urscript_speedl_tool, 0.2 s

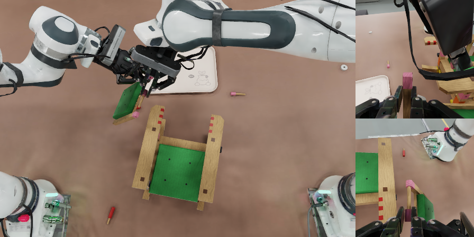R -112 744 365, -39 81 -43, -91 -28 31, 12. L -119 797 439, 80 55 -24, -29 1 -96, 14. Camera 1034, -2 94 35, 100 2 0

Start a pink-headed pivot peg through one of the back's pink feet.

speedl(in_tool([-0.016, 0.001, 0.027, -0.01, -0.01, -0.01]), a=5) # right
rq_move(255) # right
speedl(in_tool([0.000, 0.000, 0.000, 0.00, 0.00, 0.00]), a=5) # left
rq_move(255) # left
